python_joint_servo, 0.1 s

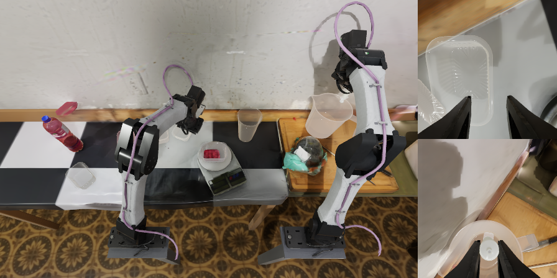R joints -6 116 130 -71 33 41, 464 -454 312, 39 -59 -71, -84 -55 0, 15. L joints -24 122 97 -49 -9 1, 438 139 78, 29 3 -96, -38 -91 -15, 34. Camera -120 44 883, 53 2 -85, 0 -100 -2
right.servo_j([-0.107, 2.028, 2.267, -1.239, 0.577, 0.707])
right.gripper.move(0.015)
left.servo_j([-0.425, 2.135, 1.687, -0.862, -0.150, 0.010])
left.gripper.move(0.034)

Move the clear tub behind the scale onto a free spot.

right.servo_j([-0.117, 2.019, 2.201, -1.193, 0.516, 0.724])
right.gripper.move(0.011)
left.gripper.move(0.033)
